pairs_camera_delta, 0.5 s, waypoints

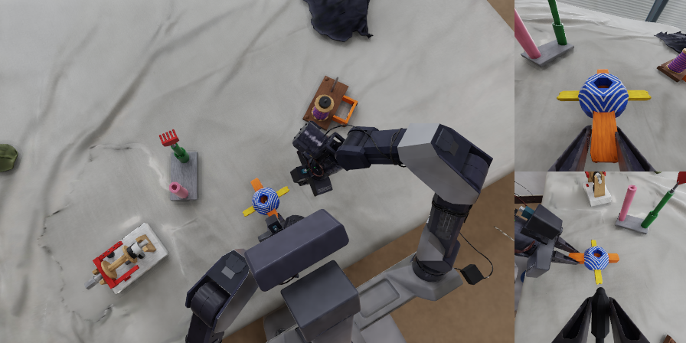R 116 19 897, -33 29 90, -35 -92 17, 20. L 51 136 978, -17 -41 90, 86 -51 -7, 26. Camera 1070, 0 -21 -98

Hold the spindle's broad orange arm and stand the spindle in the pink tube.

R: position x=+16 y=+4 z=+30 rotation rx=+2.1 ry=+4.7 rz=-2.8 grip=-20 | L: position x=+0 y=+0 z=+1 rotation rx=+0.1 ry=+0.1 rz=-0.1 grip=-26
